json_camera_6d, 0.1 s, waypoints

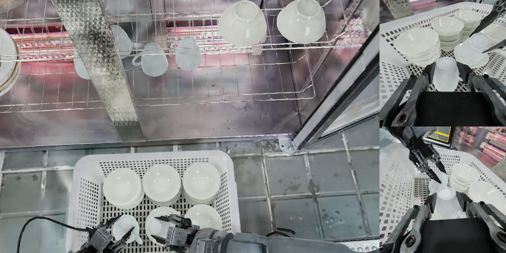R -98 290 1035, -79 -5 61, 17 -98 14, 50. L -190 287 1065, 52 -40 76, 78 58 -24, 52. Camera 1193, 0 -38 -92
{"right": {"position": [-0.098, 0.290, 1.035], "rotation": [-0.588, -0.215, -0.779, 0.172, -0.975, 0.139], "gripper": 0.050}, "left": {"position": [-0.190, 0.287, 1.065], "rotation": [0.344, -0.713, -0.611, 0.781, 0.579, -0.236], "gripper": 0.052}}

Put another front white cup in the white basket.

{"right": {"position": [-0.098, 0.292, 1.041], "rotation": [-0.584, -0.227, -0.779, 0.182, -0.972, 0.147], "gripper": 0.009}, "left": {"position": [-0.190, 0.289, 1.068], "rotation": [0.345, -0.713, -0.610, 0.781, 0.579, -0.235], "gripper": 0.011}}
